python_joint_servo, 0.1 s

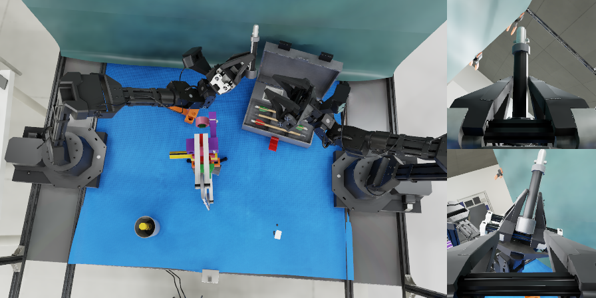R joints -22 -18 60 8 -63 15, 166 -125 328, 46 83 31, 87 -36 -33, 50. L joints 22 31 7 -2 -88 -56, 222 -63 360, 28 -59 76, -76 35 55, 15. Camera -195 -21 1047, 25 1 -97, 8 -100 1
right.servo_j([-0.382, -0.312, 1.051, 0.139, -1.103, 0.268])
right.gripper.move(0.050)
left.servo_j([0.384, 0.541, 0.125, -0.031, -1.530, -0.969])
left.gripper.move(0.015)

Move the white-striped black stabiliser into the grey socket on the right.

right.servo_j([-0.417, -0.325, 1.042, 0.205, -1.120, 0.285])
left.servo_j([0.377, 0.683, -0.185, -0.074, -1.509, -0.957])
left.gripper.move(0.000)
